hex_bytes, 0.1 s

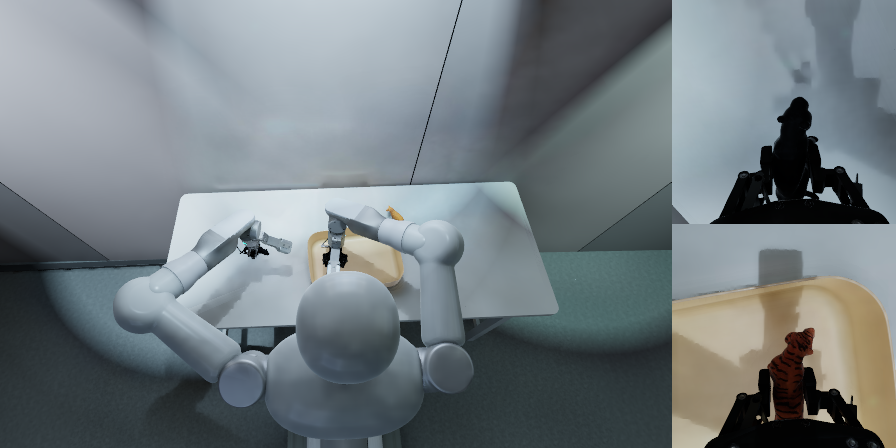R -19 1197 486, -5 96 -27, -100 -4 3, 25. L -307 1173 552, -9 98 19, -14 18 -97, 26. Camera 1294, -1 87 49, 100 1 0

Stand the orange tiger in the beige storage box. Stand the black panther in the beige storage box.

7D17F28B4800800800FFF800800800800800800FFF
